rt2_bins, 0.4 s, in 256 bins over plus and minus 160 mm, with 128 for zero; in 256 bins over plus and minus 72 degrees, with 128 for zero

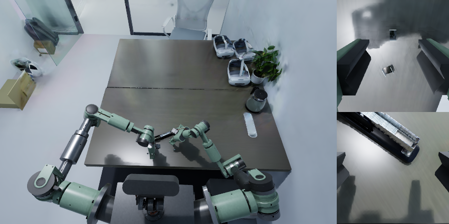R 489 -72 53, 40 33 -86, 84 -50 20, 75. L 357 69 30, 0 0 -100, -99 -11 0, 47. Camera -124 -50 1249, 56 2 -83, 4 -100 1

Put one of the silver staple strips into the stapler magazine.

0 113 126 130 124 132 151 0 128 128 128 128 128 128 92
